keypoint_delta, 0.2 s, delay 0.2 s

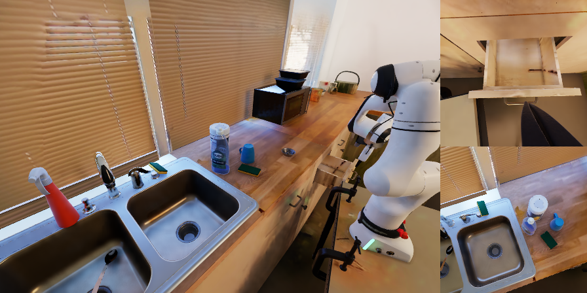R 831 670 933, -10 99 13, 70 -2 71, 0. Camera 855, 0 49 87, 100 1 0

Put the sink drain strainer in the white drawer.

R385408476474496508496495529
